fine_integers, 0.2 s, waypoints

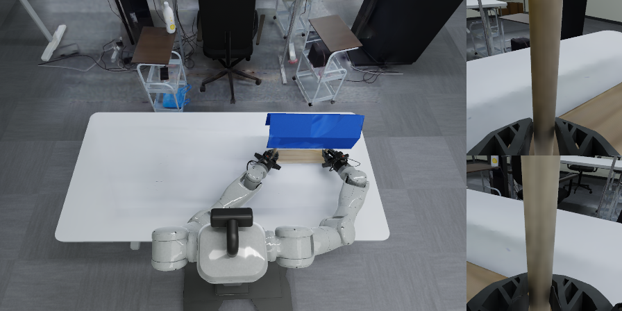R 541 -509 68, 88 33 -34, 36 -93 5, 15. L 538 -236 68, 77 -53 -34, -57 -82 0, 15. Camera -147 -1 1336, 47 -1 -88, -1 -100 0
54085,-50881,6814,-23876,-4907,-16878,1526,53829,-23573,6768,22247,-6953,15542,1527

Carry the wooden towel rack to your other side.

53979,-50992,6433,-23907,-4890,-16864,0,53852,-23643,6490,22246,-7013,15583,0
